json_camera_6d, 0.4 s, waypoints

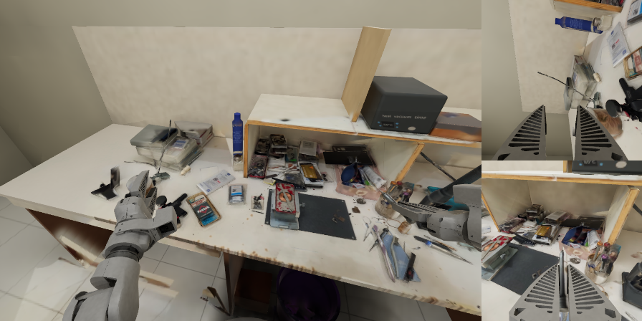R 479 136 586, -12 -5 99, 99 -8 11, 14. L -277 67 588, -20 -50 84, 12 84 53, 58. Base. Camera 633, 0 -81 -59
{"right": {"position": [0.479, 0.136, 0.586], "rotation": [-0.072, -0.996, -0.061, 0.991, -0.079, 0.112], "gripper": 0.014}, "left": {"position": [-0.277, 0.067, 0.588], "rotation": [0.973, -0.204, 0.105, 0.119, 0.839, 0.530], "gripper": 0.058}, "base": [0.000, 0.000, 0.000]}

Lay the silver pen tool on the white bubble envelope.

{"right": {"position": [0.373, 0.107, 0.677], "rotation": [0.039, -0.992, -0.124, 0.956, 0.001, 0.294], "gripper": 0.000}, "left": {"position": [-0.277, 0.067, 0.588], "rotation": [0.973, -0.203, 0.105, 0.118, 0.839, 0.531], "gripper": 0.059}, "base": [0.000, 0.000, -0.001]}
